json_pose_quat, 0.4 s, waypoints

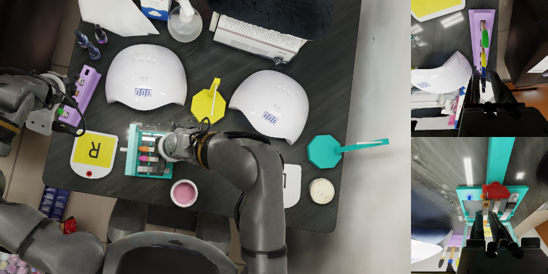R 219 61 33, -4 32 -95, -100 -9 1, 11. L 312 276 97, 34 -6 -94, 20 98 1, 18. Camera 146 30 859, 15 -9 -99, 17 -98 11
{"right": {"position": [0.219, 0.061, 0.033], "rotation": [0.105, -0.727, 0.667, 0.122], "gripper": 0.011}, "left": {"position": [0.312, 0.276, 0.097], "rotation": [0.175, 0.102, 0.979, -0.011], "gripper": 0.018}}

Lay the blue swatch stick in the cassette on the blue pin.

{"right": {"position": [0.219, 0.060, 0.032], "rotation": [0.105, -0.726, 0.668, 0.121], "gripper": 0.006}, "left": {"position": [0.315, 0.274, 0.090], "rotation": [0.175, 0.101, 0.979, -0.013], "gripper": 0.019}}
